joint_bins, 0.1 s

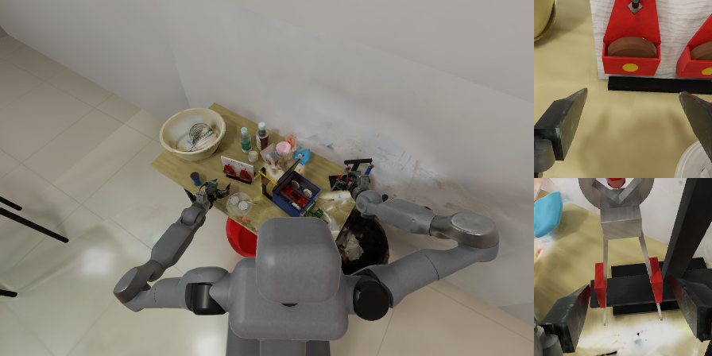R joints -123 -25 60 110 110 1 28, 574 -309 145, 74 8 -67, 11 -99 0, 69. L joints 53 -32 1 -96 -54 6 -2, 586 304 78, 86 -29 -42, -32 -95 0, 76. Camera -101 48 1292, 51 2 -86, 2 -100 -1

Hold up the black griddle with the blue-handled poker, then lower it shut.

133 133 126 132 126 124 129 202 128 128 128 128 128 128 128 220
